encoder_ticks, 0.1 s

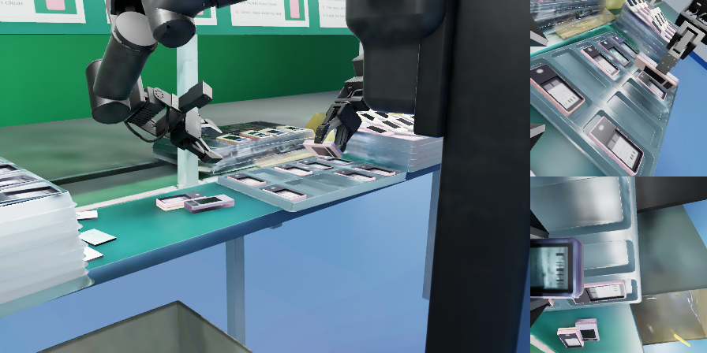R joints -33 -63 76 -120 43 -22 28, 235 -57 105, 1 71 -71, 17 70 70, 52. L joints -65 54 -106 -59 -5 -71 -15, 357 208 126, -11 -84 -53, -61 48 -63, 72. Camera -628 980 384, 70 -66 -26, -69 -73 0
1668,1333,2911,679,2540,1801,2361,52,1307,2659,844,1381,1995,1245,1877,72

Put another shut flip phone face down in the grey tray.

1682,1357,2906,653,2561,1837,2476,38,1279,2689,802,1350,2063,1305,1783,72
